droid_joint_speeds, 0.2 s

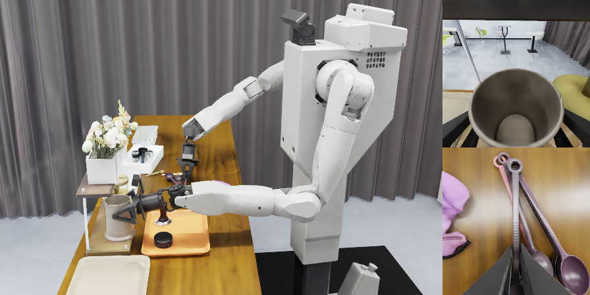R joints -28 -64 54 104 -14 -30 46, 502 -255 23, 18 41 -89, 97 -22 9, 12. L joints 18 7 -6 -81 8 20 3, 799 195 133, 97 -14 -20, -14 -99 1, 84. Torso joints -65. Base. Camera 781 1734 902, -20 -92 -34, -98 21 0

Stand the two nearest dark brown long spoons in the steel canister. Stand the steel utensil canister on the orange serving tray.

[0.01, 0.00, 0.01, 0.07, -0.01, -0.07, 0.05, 1.00, -0.13, -0.01, 0.00, -0.23, -0.01, 0.22, 0.00, 0.23, 0.000, 0.000, 0.000, 0.00]
